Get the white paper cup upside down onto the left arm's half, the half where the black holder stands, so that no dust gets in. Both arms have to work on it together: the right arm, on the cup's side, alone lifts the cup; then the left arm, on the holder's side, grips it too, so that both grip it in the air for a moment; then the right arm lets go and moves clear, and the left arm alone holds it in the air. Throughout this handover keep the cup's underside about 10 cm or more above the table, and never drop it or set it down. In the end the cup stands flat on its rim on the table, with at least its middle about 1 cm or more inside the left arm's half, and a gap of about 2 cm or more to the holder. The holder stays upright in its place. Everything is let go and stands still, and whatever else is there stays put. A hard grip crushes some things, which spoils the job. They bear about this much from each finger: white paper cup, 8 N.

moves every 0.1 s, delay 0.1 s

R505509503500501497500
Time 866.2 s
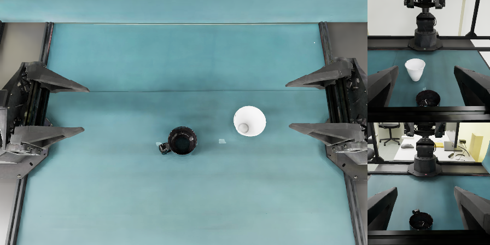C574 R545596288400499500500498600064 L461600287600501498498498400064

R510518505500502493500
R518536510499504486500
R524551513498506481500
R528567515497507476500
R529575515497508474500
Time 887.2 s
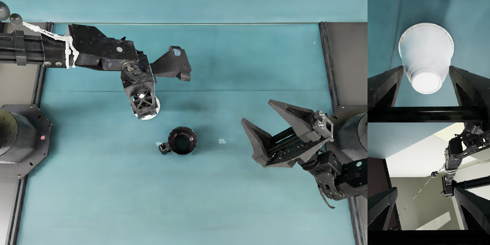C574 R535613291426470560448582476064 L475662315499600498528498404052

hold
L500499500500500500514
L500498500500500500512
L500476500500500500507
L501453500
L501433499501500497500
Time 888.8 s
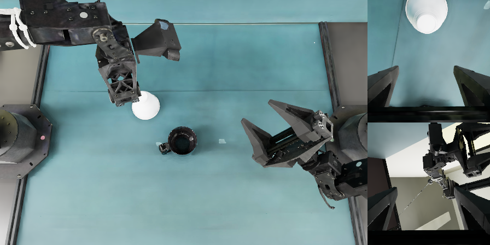C574 R535613291426470560448582476064 L469637313496600497528498404063

L504495500
L502497499
L502499499
hold
hold
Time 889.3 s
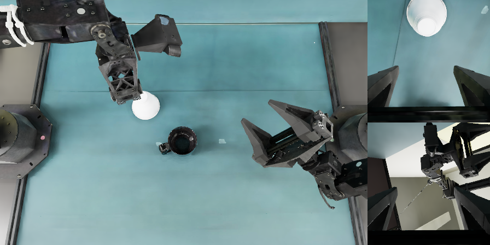C574 R535613291426470560448582476064 L470635313498600498529498404063

hold
hold
hold
hold
hold
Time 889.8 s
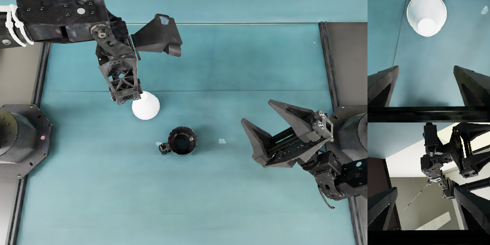C574 R535613291426470560448582476064 L470635313498600498529498404063

hold
hold
hold
hold
hold
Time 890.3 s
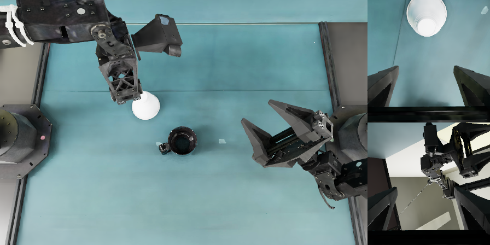C574 R535613291426470560448582476064 L470635313498600498529498404063

done
